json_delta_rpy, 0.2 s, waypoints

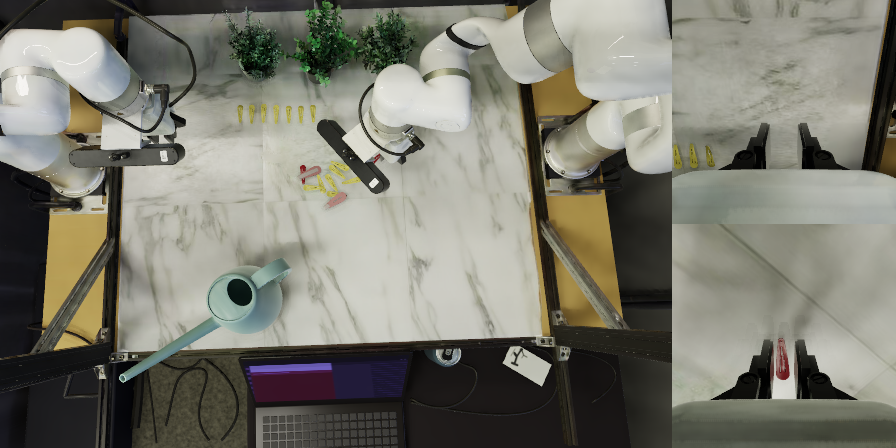R 12 -121 34, 0 -1 -100, -78 -63 1, 16. L 29 316 127, 0 0 -100, 1 100 0, 23. Camera -310 -8 967, 17 -1 -98, -4 -100 0

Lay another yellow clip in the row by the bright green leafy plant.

{"right": {"position": {"x": -24.1, "y": 24.7, "z": 18.7}, "rotation": {"roll": 0.5, "pitch": -0.1, "yaw": -12.4}, "grip": 0.28}, "left": {"position": {"x": 0.1, "y": -0.3, "z": 0.2}, "rotation": {"roll": 0.0, "pitch": 0.1, "yaw": 0.1}, "grip": 0.27}}
